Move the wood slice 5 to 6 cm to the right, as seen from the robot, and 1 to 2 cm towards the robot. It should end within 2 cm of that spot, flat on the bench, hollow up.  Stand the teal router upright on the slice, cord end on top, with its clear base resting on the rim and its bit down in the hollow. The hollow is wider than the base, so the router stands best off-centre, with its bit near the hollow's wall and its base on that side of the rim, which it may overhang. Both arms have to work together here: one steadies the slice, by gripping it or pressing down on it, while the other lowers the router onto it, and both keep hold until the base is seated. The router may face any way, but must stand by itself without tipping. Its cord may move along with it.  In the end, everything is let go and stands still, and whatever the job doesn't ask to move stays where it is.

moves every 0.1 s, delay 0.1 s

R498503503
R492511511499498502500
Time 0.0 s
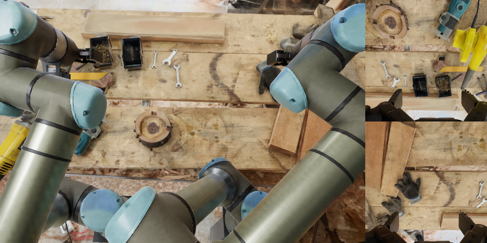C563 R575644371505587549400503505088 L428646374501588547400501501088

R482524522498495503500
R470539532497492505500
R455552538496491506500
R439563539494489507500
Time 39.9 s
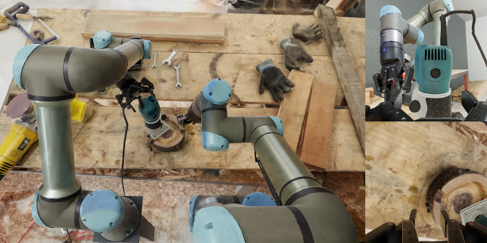C563 R506725366475595517408482464038 L466708375562489422422505438088

R508491502 L494488507
R504494501 L496492504
R501497501 L499497501
hold
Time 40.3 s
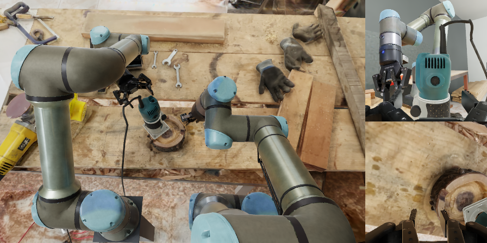C563 R508723366475595517408482464038 L464705377562489422422505438088

hold
hold
hold
hold
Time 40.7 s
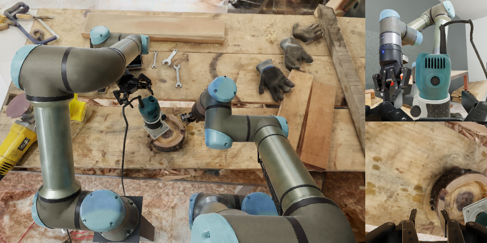C563 R508722367475595517408482464038 L464705377562489422422505438088

hold
hold
hold
hold
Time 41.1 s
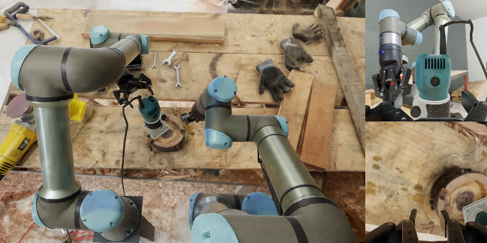C563 R508722367474595518408482464038 L464705377561489422422505438088

hold
hold
hold
hold
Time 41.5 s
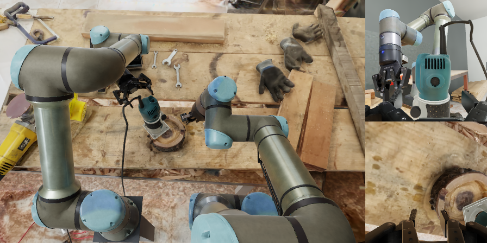C563 R508722367474595518408482464038 L464705377561489422422505438088

done
